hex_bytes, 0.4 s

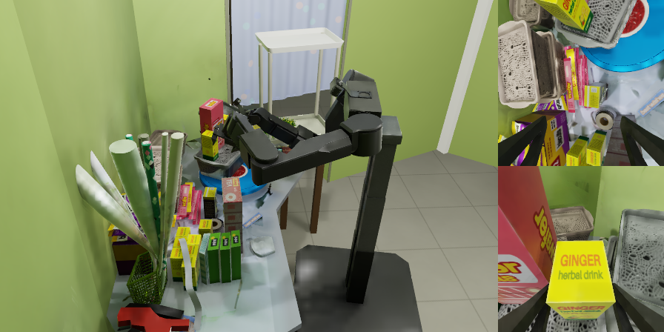R -90 1032 1871, -81 44 39, 44 0 90, 60. L -104 954 1535, -36 87 33, 92 39 -5, 77. Camera 1295, 0 56 83, 100 0 0

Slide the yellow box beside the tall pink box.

8008167FF8037FB7FE63D800800800800800800368
